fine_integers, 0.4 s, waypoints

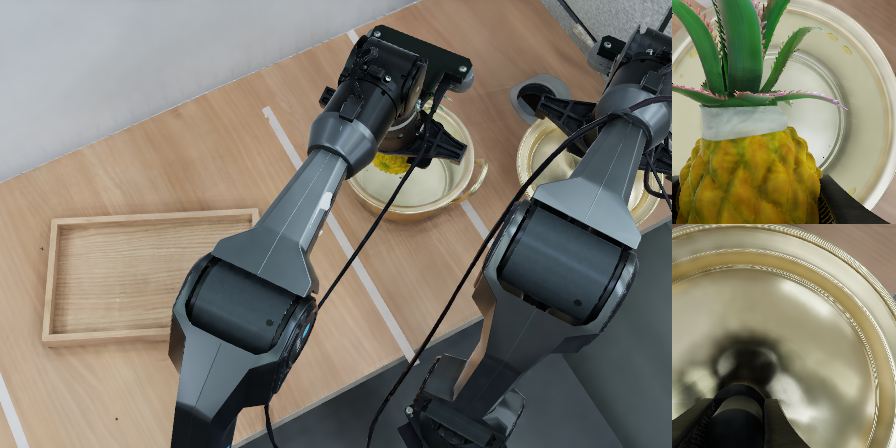R 177 -416 136, 8 -9 -99, -83 -56 -2, 22. L 297 -226 134, 16 -21 -96, -78 -62 0, 54. Camera -113 48 979, 37 -18 -91, -43 -90 0
17706,-41626,13623,27384,-14500,1783,2238,29738,-22556,13436,27006,-13083,3621,5360

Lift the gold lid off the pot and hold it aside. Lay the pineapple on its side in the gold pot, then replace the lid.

17502,-41715,14193,27319,-14273,1907,0,29783,-22693,13877,27006,-12947,3800,2961
